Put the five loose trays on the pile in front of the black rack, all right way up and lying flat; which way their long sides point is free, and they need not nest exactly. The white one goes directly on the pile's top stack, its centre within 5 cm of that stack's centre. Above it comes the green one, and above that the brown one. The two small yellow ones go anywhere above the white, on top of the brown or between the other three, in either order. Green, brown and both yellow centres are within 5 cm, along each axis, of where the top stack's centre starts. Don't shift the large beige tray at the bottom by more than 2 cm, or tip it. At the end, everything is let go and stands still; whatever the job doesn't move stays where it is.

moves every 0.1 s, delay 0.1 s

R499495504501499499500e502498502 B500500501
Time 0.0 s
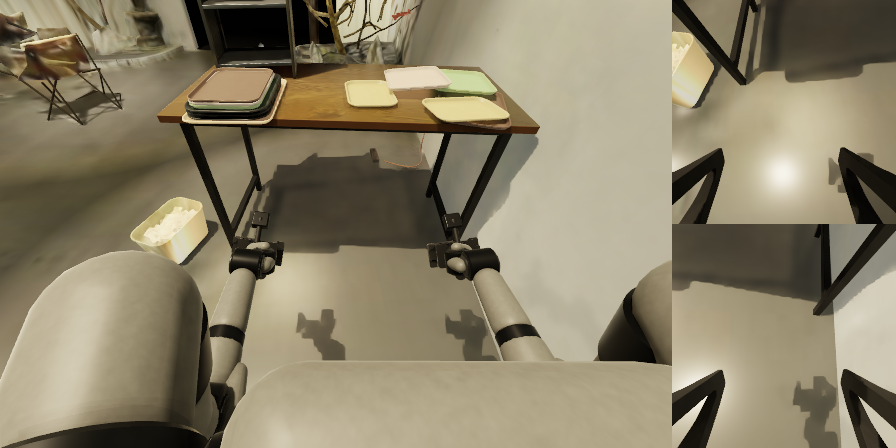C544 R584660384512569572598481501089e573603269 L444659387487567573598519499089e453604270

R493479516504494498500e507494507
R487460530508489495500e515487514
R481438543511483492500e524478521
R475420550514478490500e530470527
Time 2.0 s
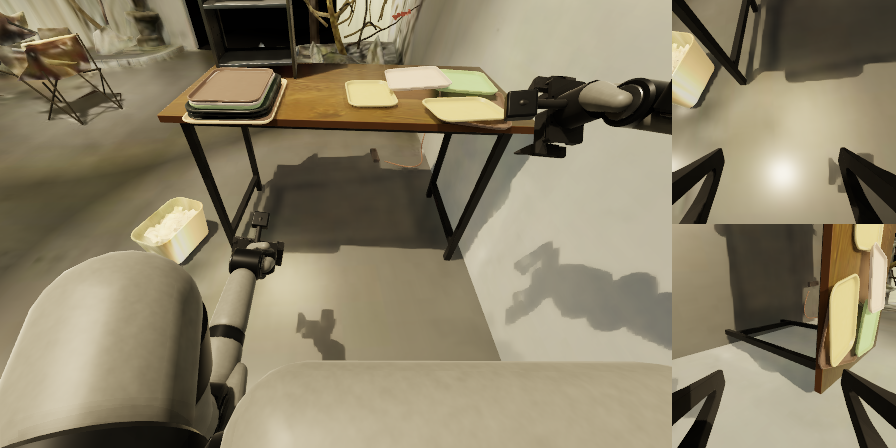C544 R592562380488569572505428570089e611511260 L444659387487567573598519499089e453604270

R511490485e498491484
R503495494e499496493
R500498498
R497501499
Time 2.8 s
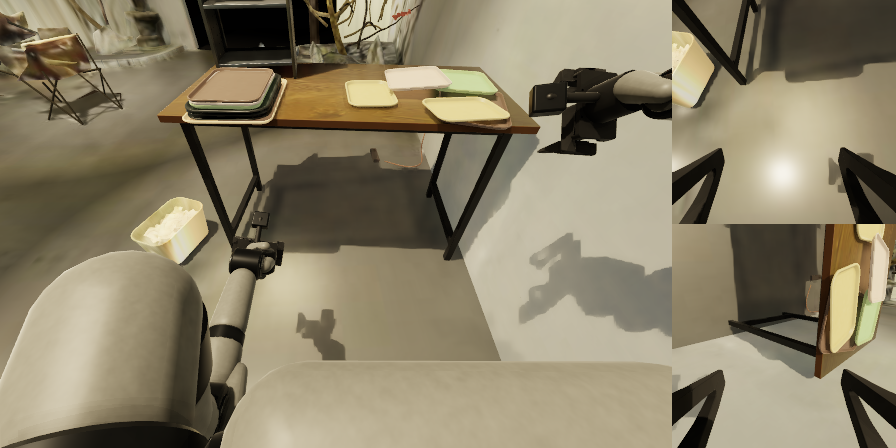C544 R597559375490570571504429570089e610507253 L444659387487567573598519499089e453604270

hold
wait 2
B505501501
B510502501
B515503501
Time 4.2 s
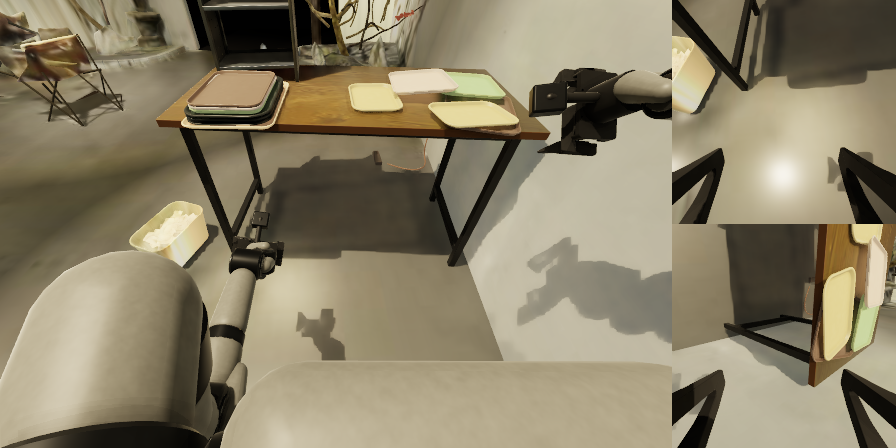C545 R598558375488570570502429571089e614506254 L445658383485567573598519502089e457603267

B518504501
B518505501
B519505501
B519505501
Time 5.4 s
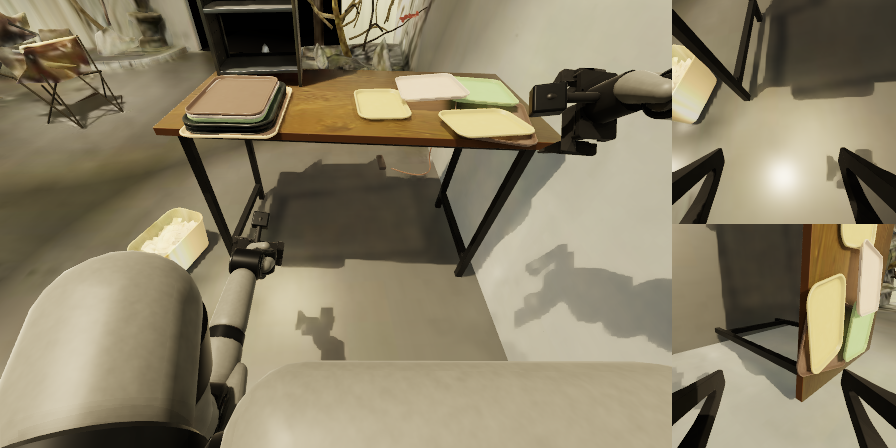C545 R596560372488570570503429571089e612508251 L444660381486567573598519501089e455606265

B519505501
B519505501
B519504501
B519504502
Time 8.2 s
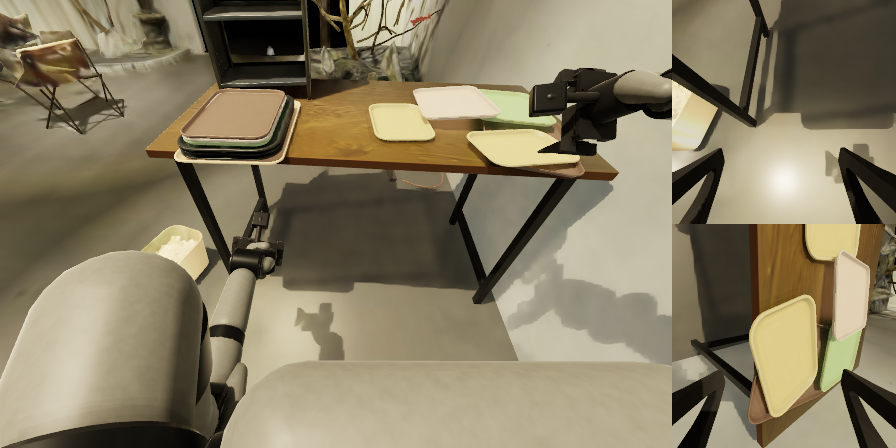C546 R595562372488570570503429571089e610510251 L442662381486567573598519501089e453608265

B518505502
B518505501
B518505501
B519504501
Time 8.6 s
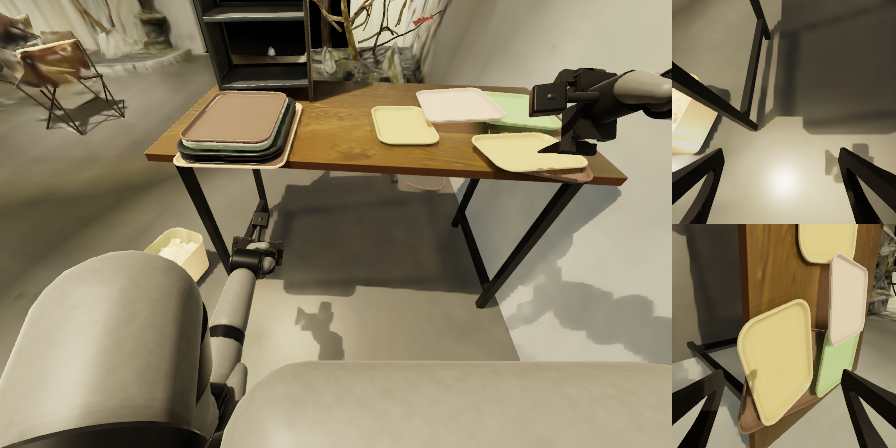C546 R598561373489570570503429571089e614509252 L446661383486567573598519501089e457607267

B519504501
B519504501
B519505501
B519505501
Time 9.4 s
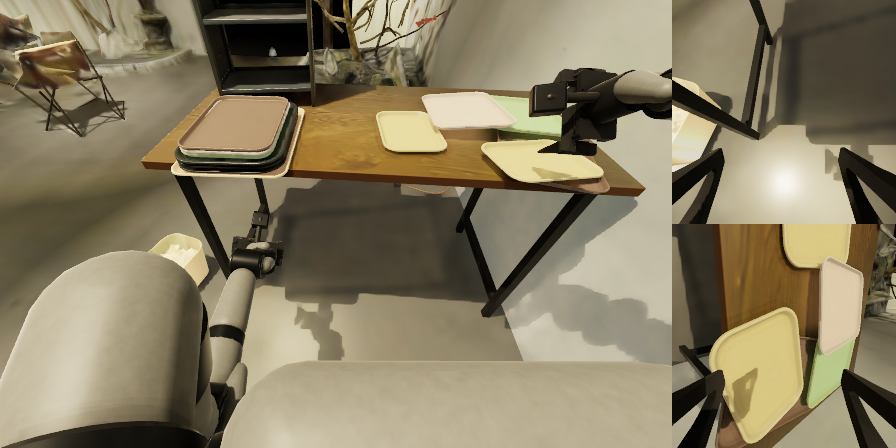C545 R596558376488570570502429571089e613506254 L444659384486567573598519501089e455604268

B518504501
B519504501
B519505501
B519505501
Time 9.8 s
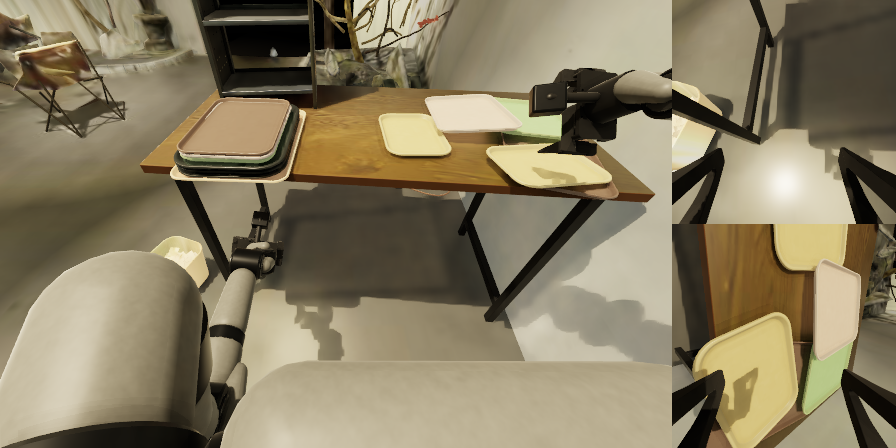C546 R602560373488570570502429571089e618508252 L449660382486567573598519501089e461606266

B519505501
B519505501
B519504501
B519504501
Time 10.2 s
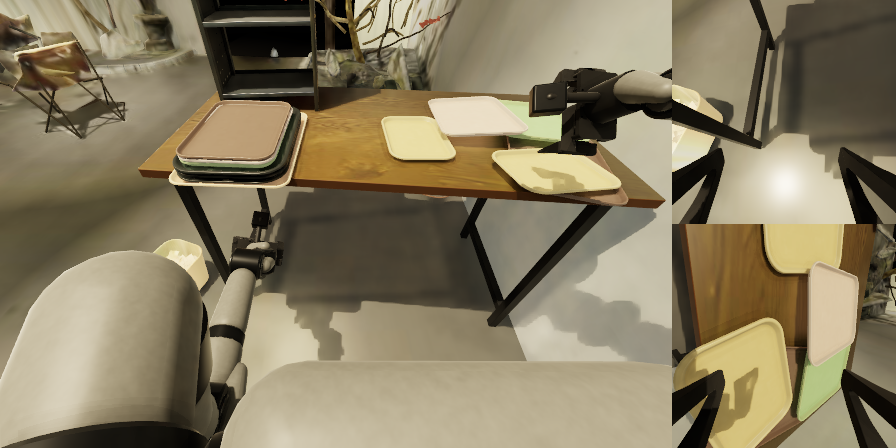C546 R594556374488570570502429571089e610504252 L442657382486567573598519501089e453602266

B518504501
B518505501
B518505502
B519505501
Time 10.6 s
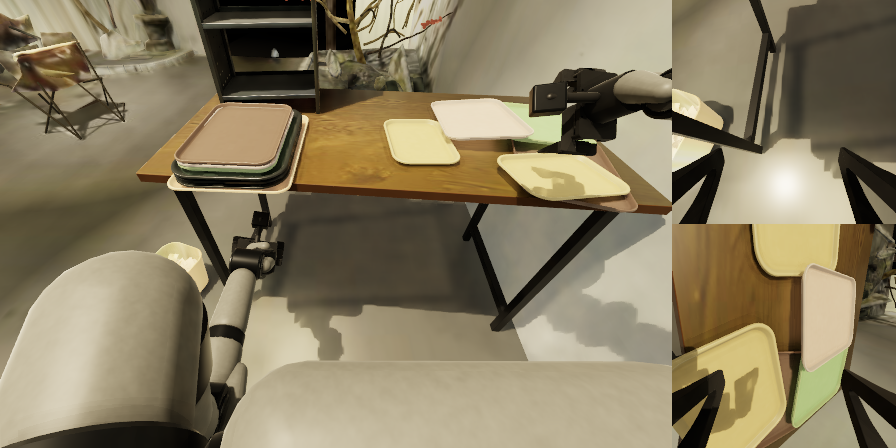C546 R595560372488570570503429571089e611508251 L443661381486567573598519501089e454606265

B519505501
B519504501
B519504501
B519504502
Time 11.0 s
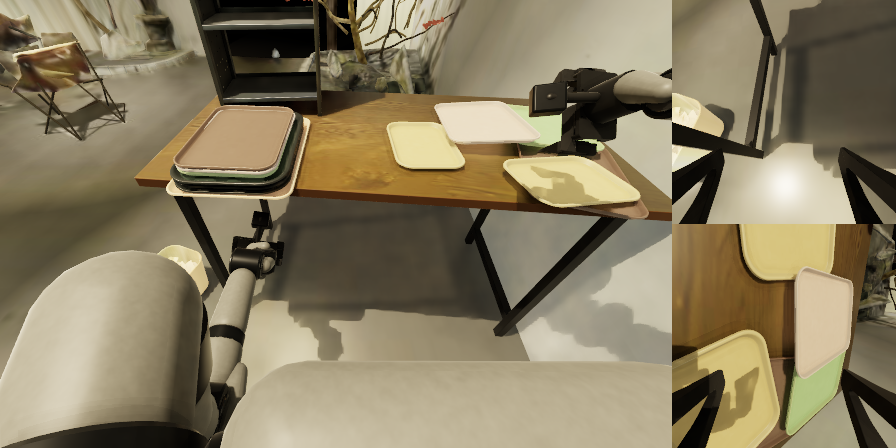C546 R597560370489570571503429571089e612508248 L445660380487567573598519500089e455606264

B519505502
B519505501
B519505501
B514504501
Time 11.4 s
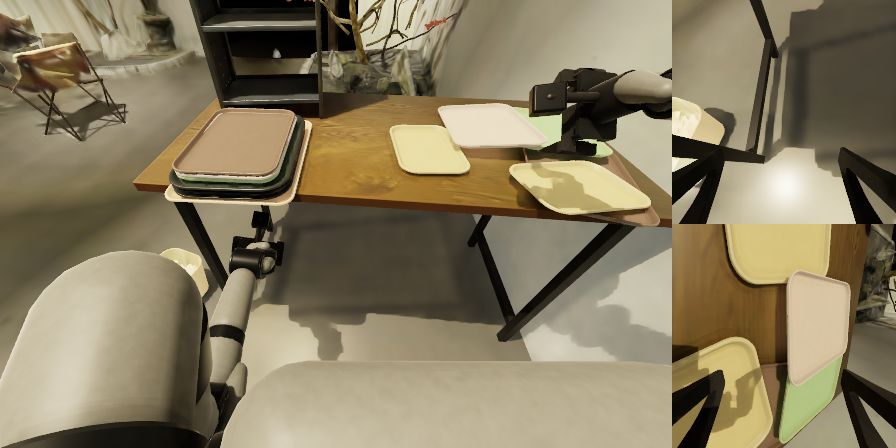C544 R600562376488570570502429571089e617510254 L448662384485567573598519502089e460608267

B509502501
hold
hold
hold
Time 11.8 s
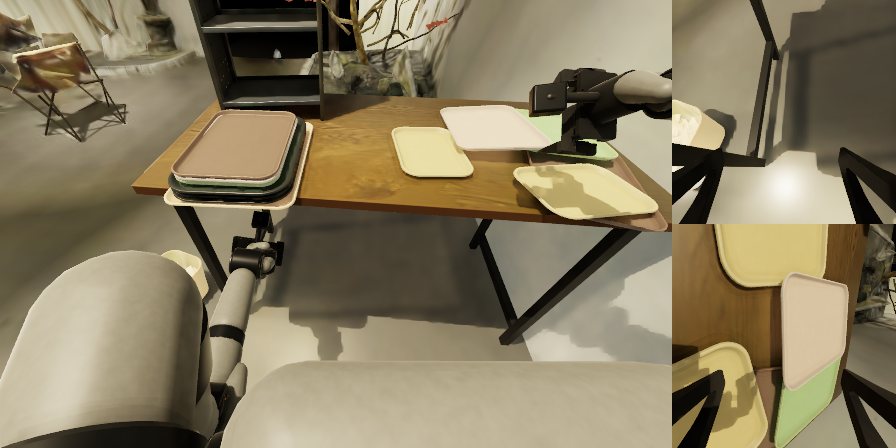C545 R597559373488570570502429571089e613507252 L445659382486567573598519501089e456604266

hold
R500506507501498501478
R501511515501495503478
R506524527501493506460
R504530536503490507460
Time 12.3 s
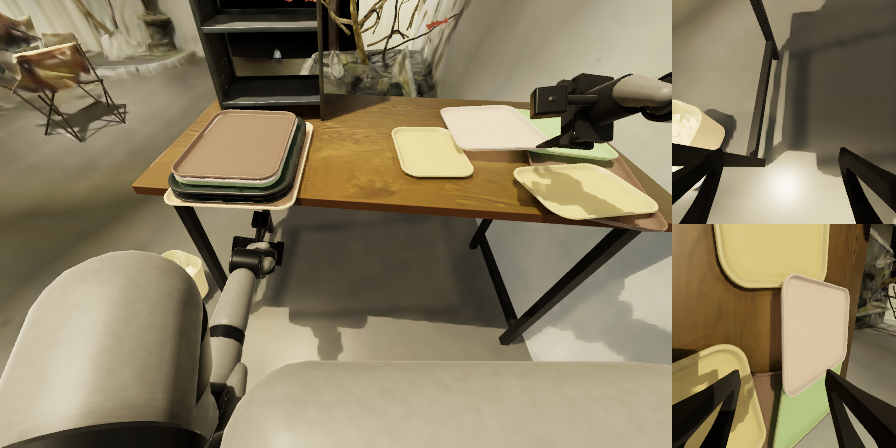C545 R598561377483569570501429571058e614509255 L445659382486567573598519501089e456604266

R503535532501493504472
R500535524500497502493
R497522518
R497514514
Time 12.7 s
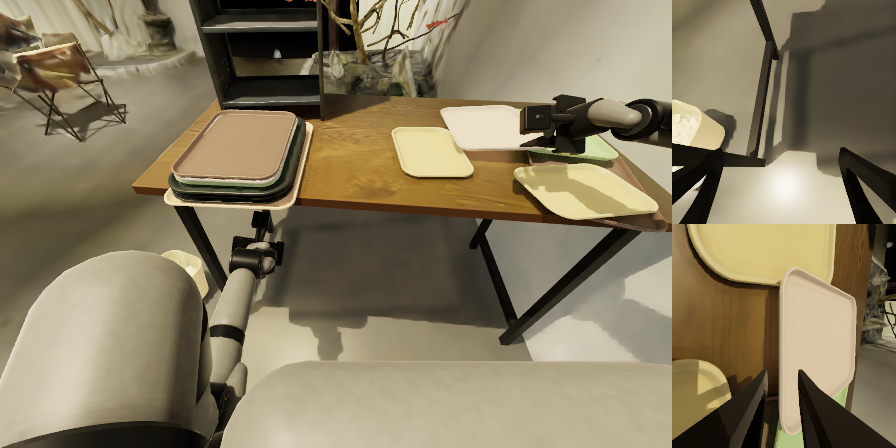C545 R600573388474567569500428570023e614518267 L445659382486567573598519501089e456604266

R501506508
R500502504
R500499502
R500498502
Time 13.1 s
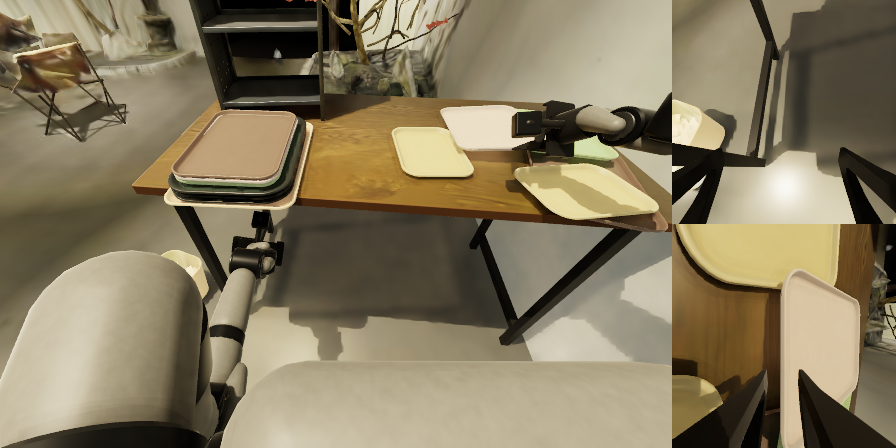C545 R600576390473567569500428570023e613520270 L445659382486567573598519501089e456604266

R500499502
hold
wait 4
R501506504
R502511508
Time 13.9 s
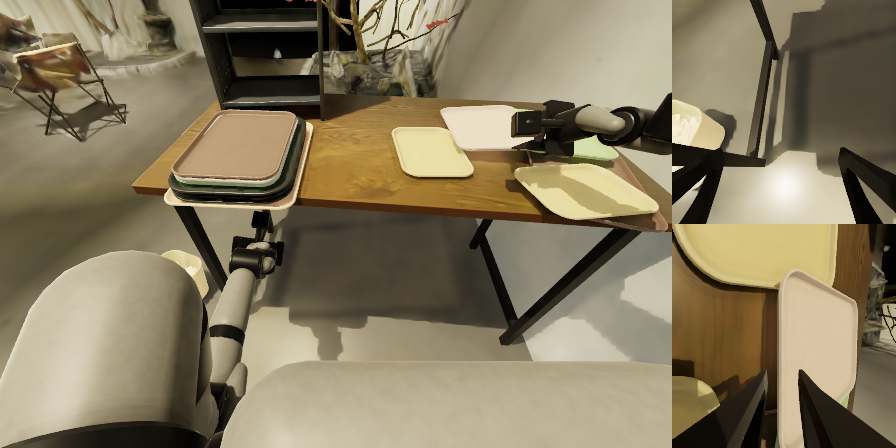C545 R600576391474566570499427569023e613521271 L445659382486567573598519501089e456604266

R500516510
R499517510
R499513512
R499510512
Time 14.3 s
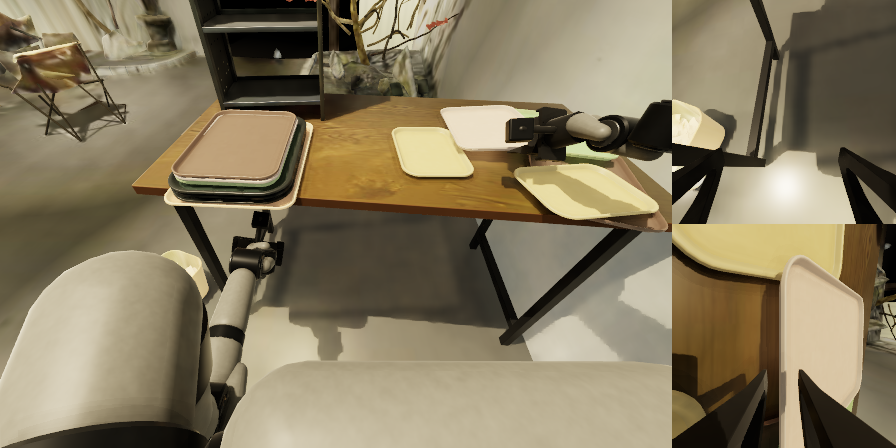C545 R601581395474566570500427569023e612525275 L445659382486567573598519501089e456604266

R498508510
R497507508
R498505504
R498503500
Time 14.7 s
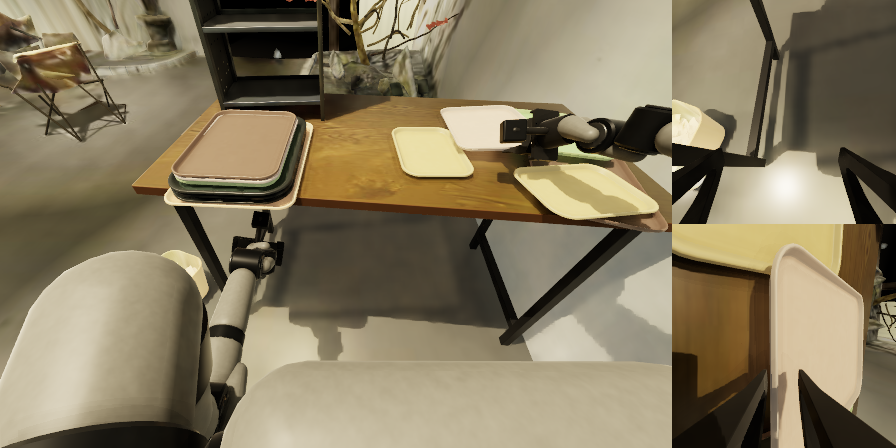C545 R602583399474565571500426568023e611529279 L445659382486567573598519501089e456604266

R499502499499499501477
R499502499499499501477
R499502499499500500491
hold
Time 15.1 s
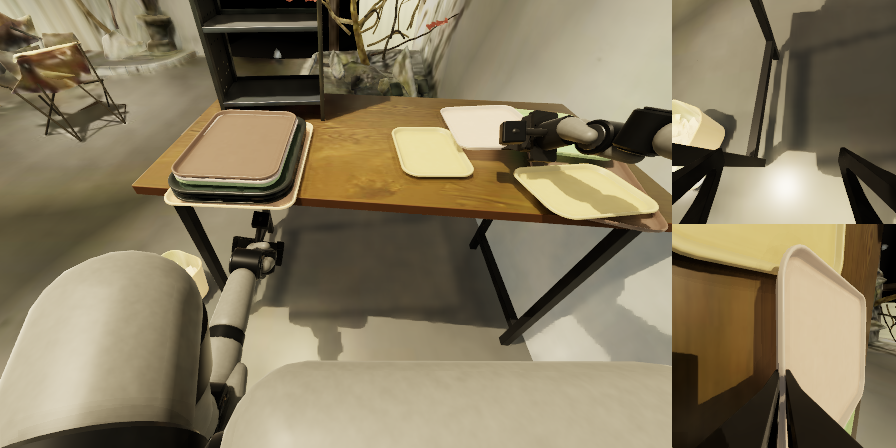C545 R602584399473565571500427568004e610529280 L445659382486567573598519501089e456604266

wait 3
R500493500
R500484500
R492469498
R483458496
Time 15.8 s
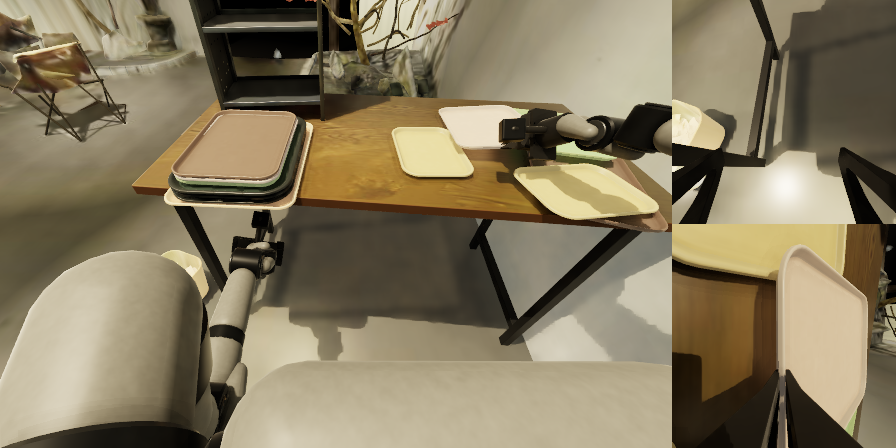C545 R600582399472567569500428570004e610528279 L445659382486567573598519501089e456604266

R467461491503500501497
R454472487504500501497
R440484481503499501497
R439487480503499501497
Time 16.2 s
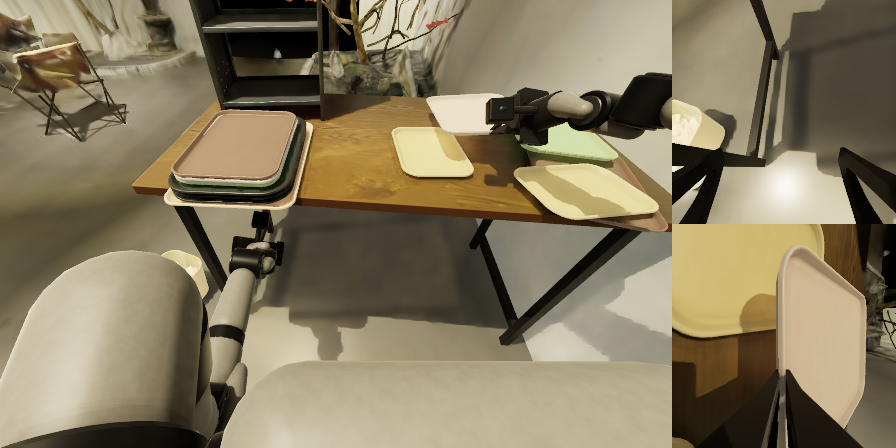C545 R584572393472567568500429570004e611520274 L445659382486567573598519501089e456604266

R434482481504499502497
R439479483505500502497
R437482483505499501497
R433486482504499501497
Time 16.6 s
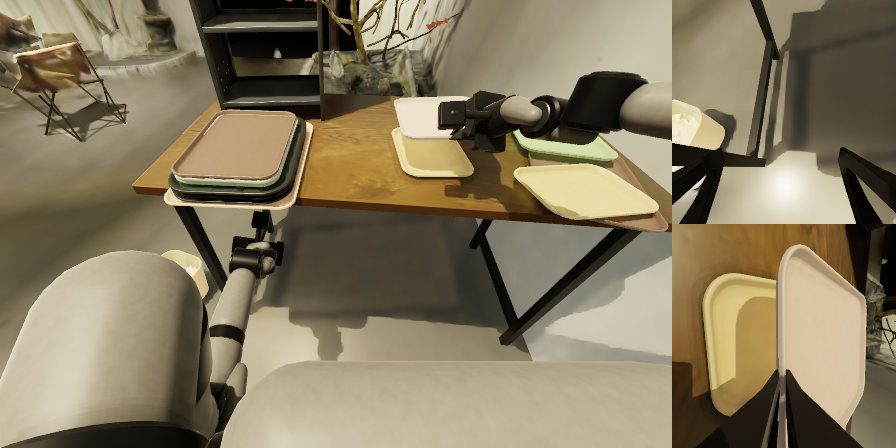C545 R559570384470566569501428569004e610516273 L445659382486567573598519501089e456604266

R428486481503498502497
R428487481503497502497
R429487484504498502497
R428489484504498502497
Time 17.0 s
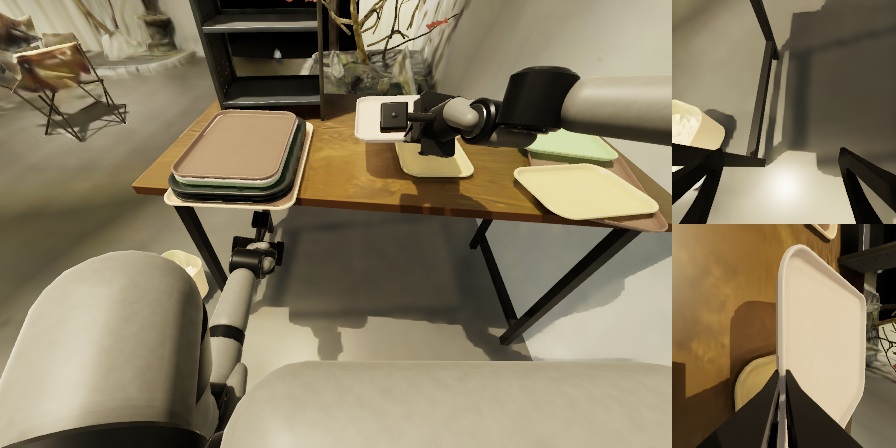C545 R532567376468565569501427568004e604517281 L445659382486567573598519501089e456604266

R426491483503497502497
R425491483503497502497
R425490486503498502497
R424489488504498502497
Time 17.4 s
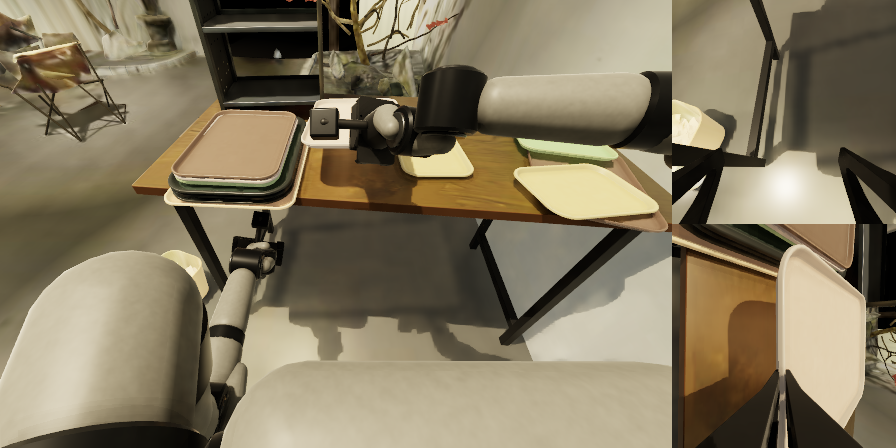C545 R504566369466564569501427568004e591521294 L445659382486567573598519501089e456604266

R426493491504499502497
R425495490503498502497
R427495490502498503497
R431495491502498503497
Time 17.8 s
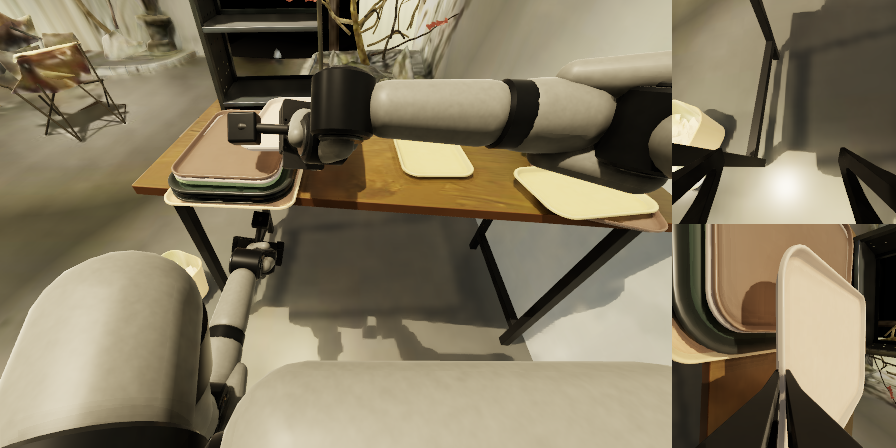C545 R476566364464563569500426567004e569527306 L445659382486567573598519501089e456604266

R440493493503499503497
R448494494504499502497
R458497496504500502497
R465501497503500501497
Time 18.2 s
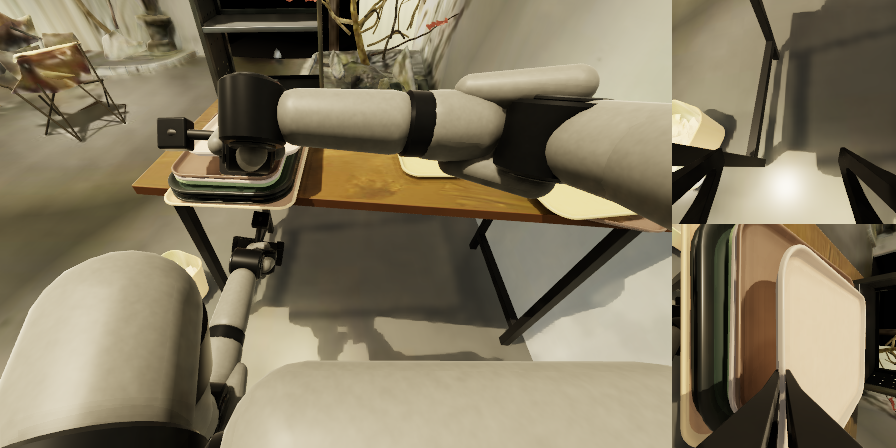C545 R453566361462561569501425566004e549531309 L445659382486567573598519501089e456604266

R476511498
R485519500
R494519501
R497513502
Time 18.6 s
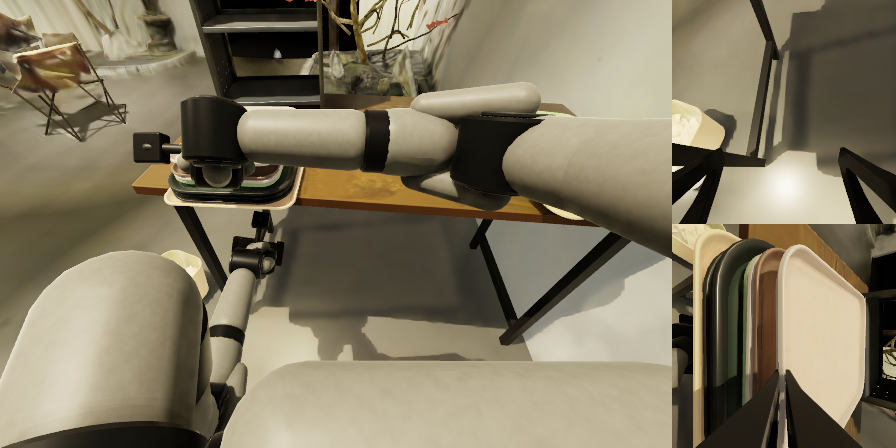C545 R445572361462561570501425566004e540534308 L445659382486567573598519501089e456604266

R498506501
R499502501
hold
hold
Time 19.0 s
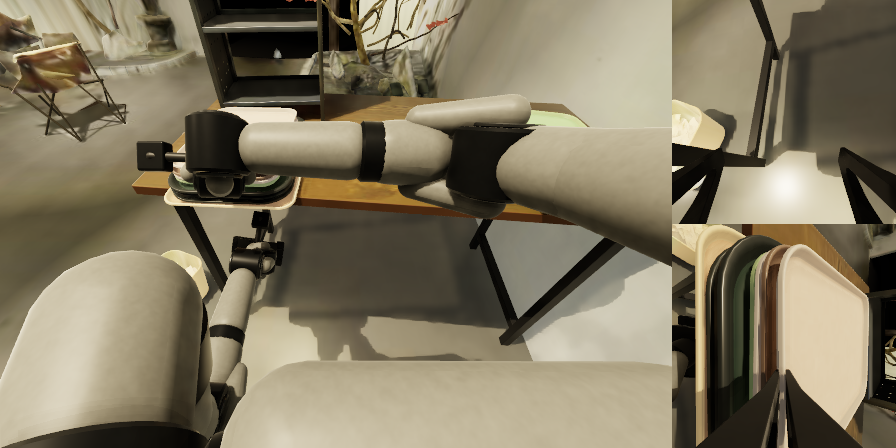C545 R445574361462560570501424565004e540536308 L445659382486567573598519501089e456604266

R499500501501500501514
R499500500501500501513
R503494495501500500511
R506488488
R516482480
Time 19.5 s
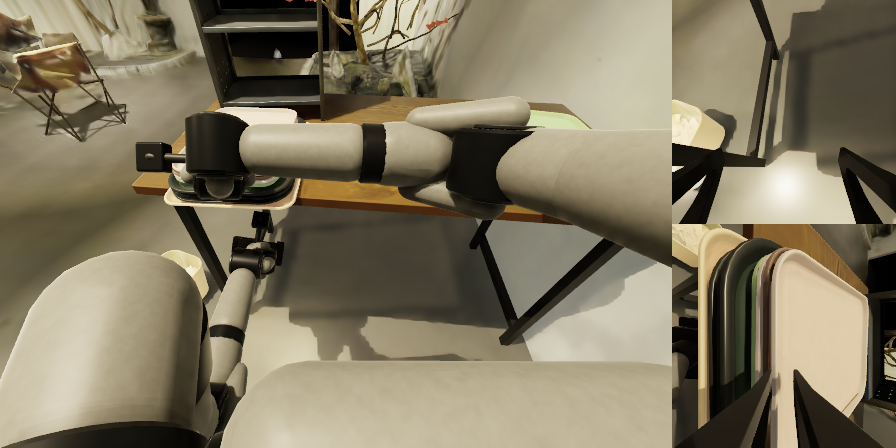C545 R444574359461559570501424565016e541537309 L445659382486567573598519501089e456604266

R526478478
R544484495500503500500
R554494509500504500500
R569501521500506499500
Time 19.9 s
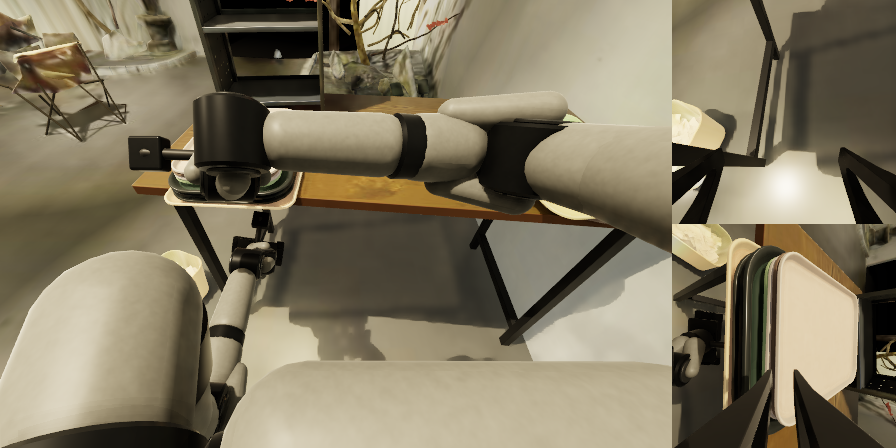C545 R454567351459559569501424565016e551536309 L445659382486567573598519501089e456604266

R573501523500506499500
R573500522499504499500
R572500521499504499500
R574500521499505499500
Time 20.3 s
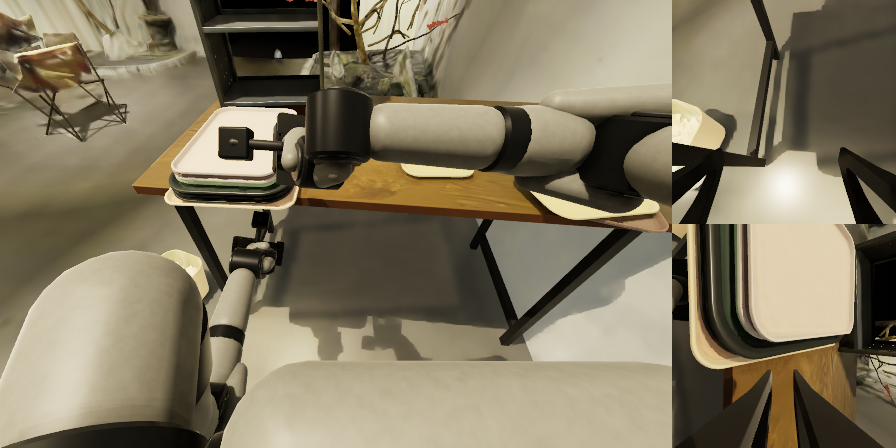C545 R481567359463559572504424564016e574532305 L445659382486567573598519501089e456604266

R574500520499504499500
R574499519499504499505
R575499518500505498505
R574500516500505499500
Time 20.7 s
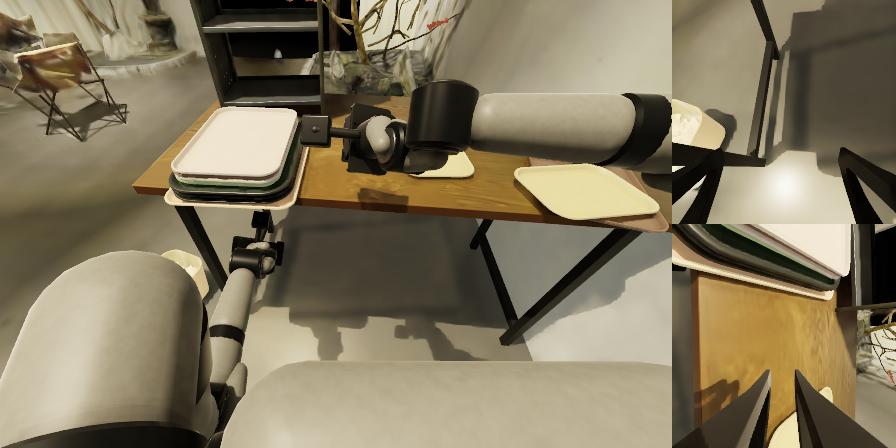C545 R508567366466560573506424565019e595524293 L445659382486567573598519501089e456604266

R573501514499504499500
R574503513499504498500
R575502513499504498500
R577502513499505499500
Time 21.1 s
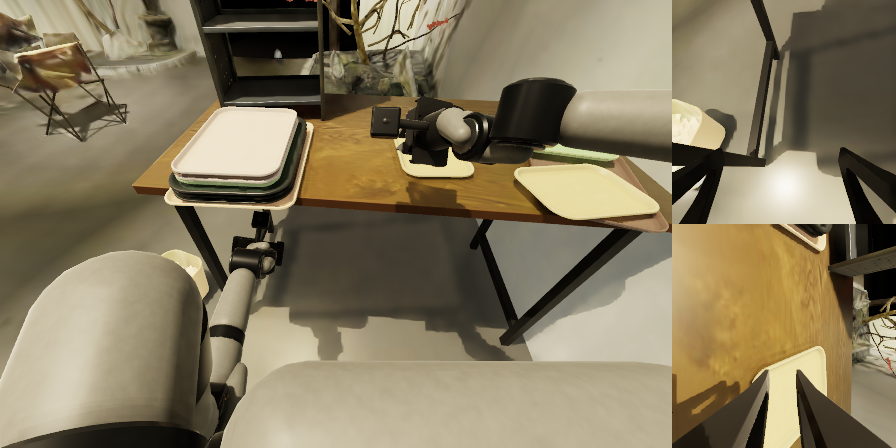C545 R534566372469560574507424565020e608518277 L445659382486567573598519501089e456604266

R577504512499506499500
R576502511499505499500
R574501509499504499500
R576502508499505499500
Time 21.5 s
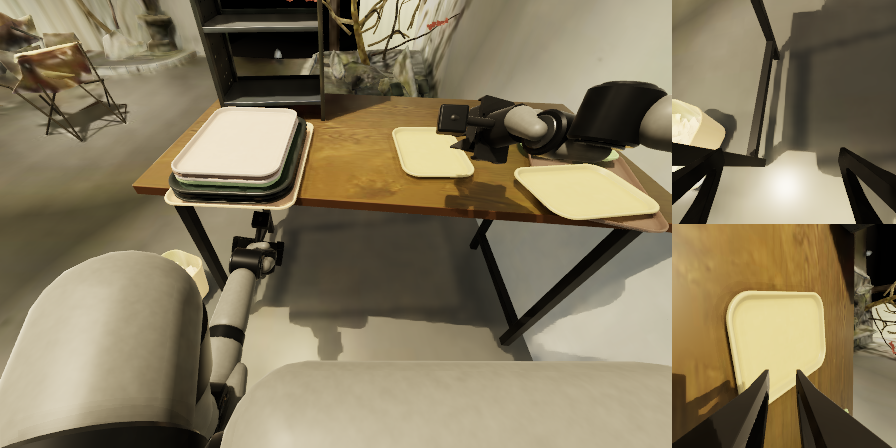C545 R563568376472561574510425565020e613515265 L445659382486567573598519501089e456604266

R574503507499505499500
R574503506499504499500
R573502505499504499500
R573503504499504499500
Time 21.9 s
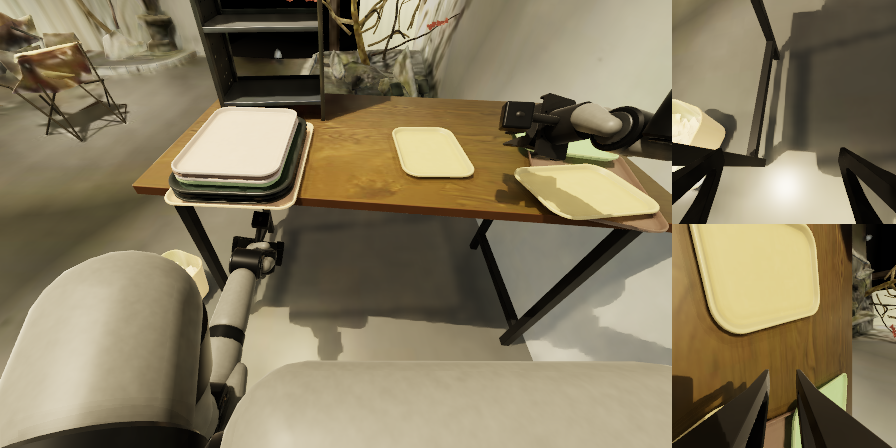C545 R591568380476561575513425565020e615514260 L445659382486567573598519501089e456604266

R572504504498503499500
R567505504498503499500
R560505505499503499500
R549510507499502500500
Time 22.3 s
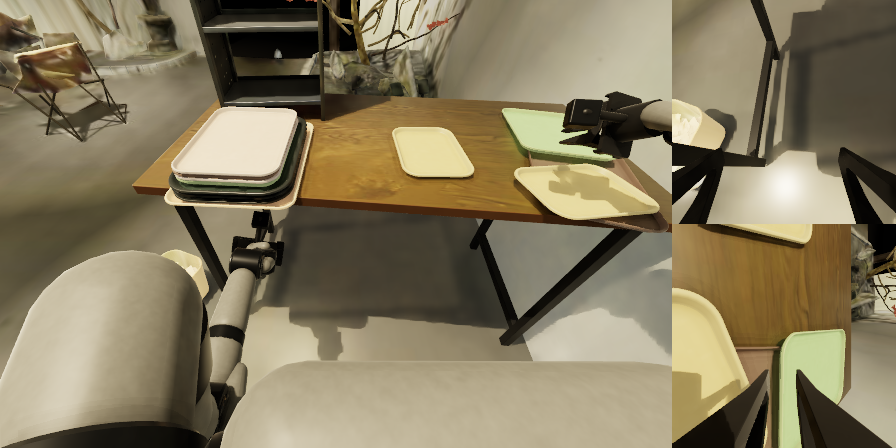C545 R621568382481562576515425565020e616517261 L445659382486567573598519501089e456604266

R540515511499502500500
R524522514
R510525517
R500522515
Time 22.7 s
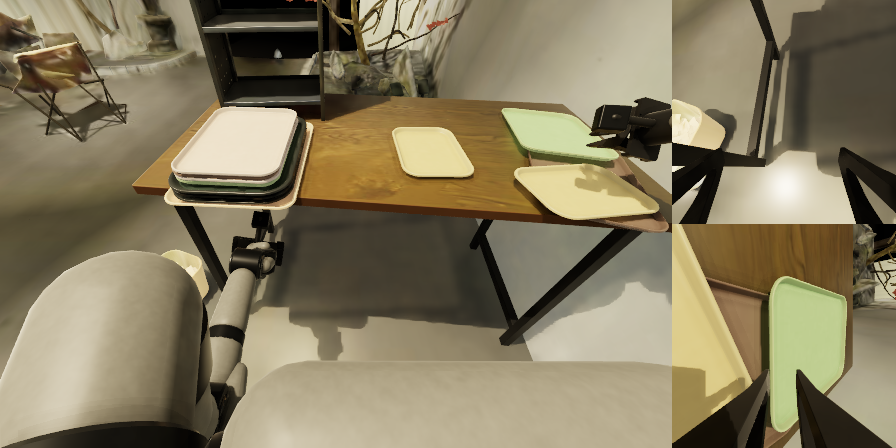C545 R637573386485562577516425564020e616523268 L445659382486567573598519501089e456604266

R496516511
R500508505
R502501501
R501499500
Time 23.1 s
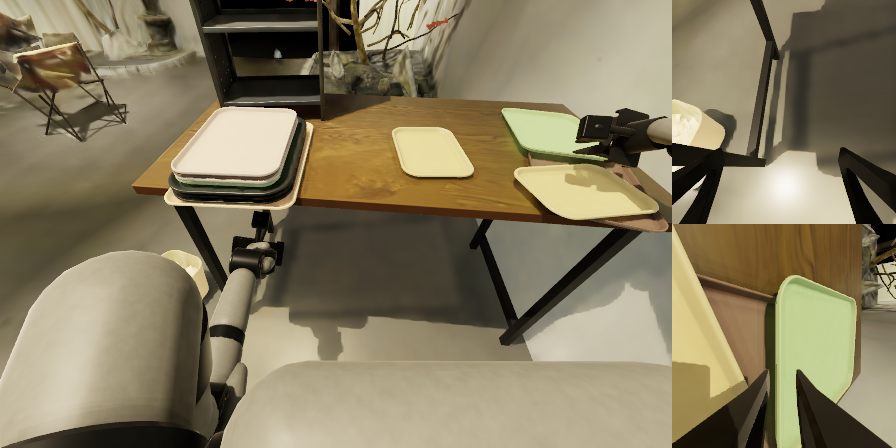C545 R636578390483562576516425565020e615529273 L445659382486567573598519501089e456604266

hold
R501505503
R501511507
R499517510499500501500
R497520511
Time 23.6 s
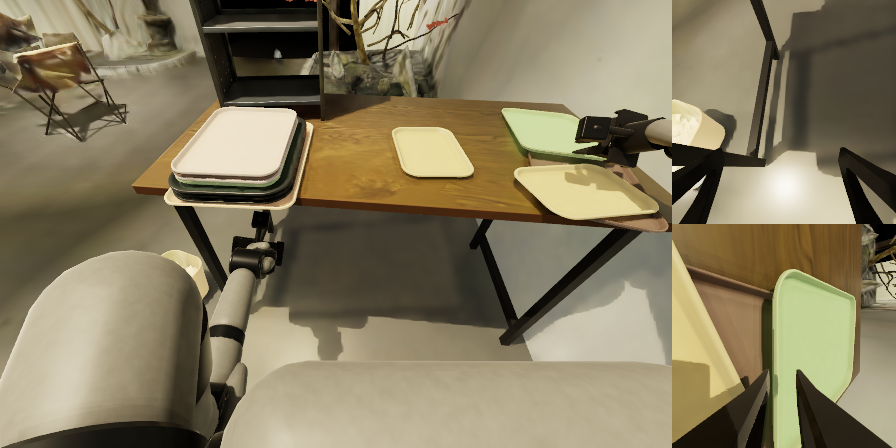C545 R637580392484562577516425564020e614531275 L445659382486567573598519501089e456604266

R498515512
R500512512
R500509511
R498508510
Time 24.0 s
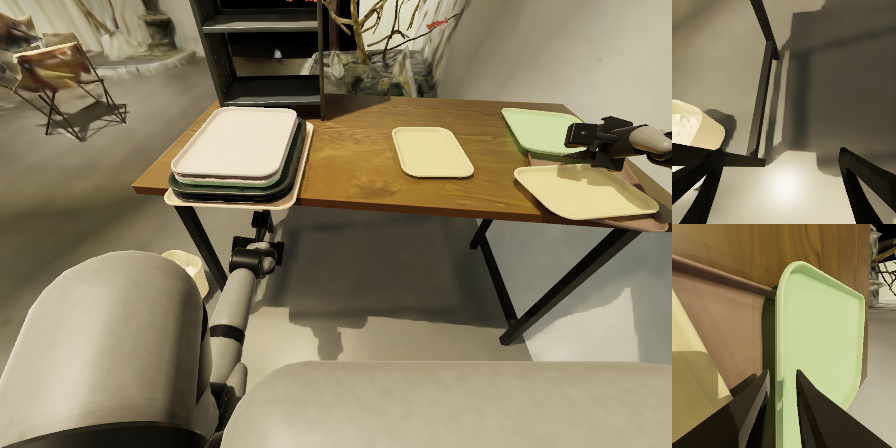C545 R638585397484562576516425565020e611537281 L445659382486567573598519501089e456604266

R497507506
R497504502
R499502500499500500480
R501500500499500500480
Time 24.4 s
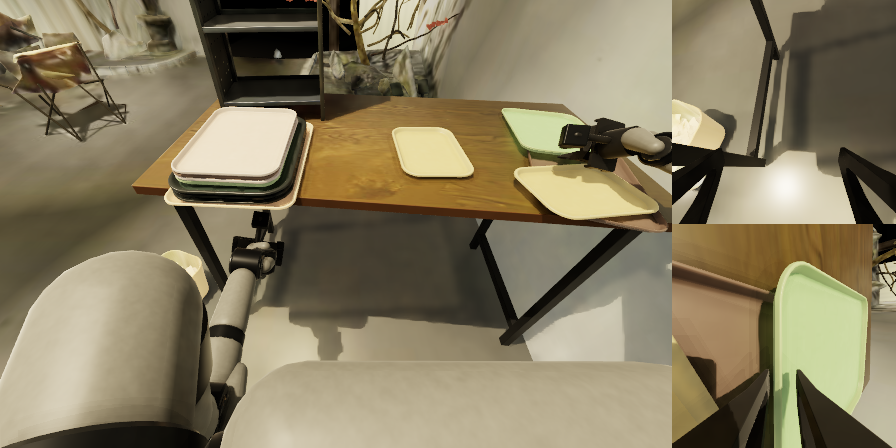C545 R637587399483563576516426565013e609539284 L445659382486567573598519501089e456604266

R501500500499500500493
R500501500499500500494
R500501499499500500494
hold
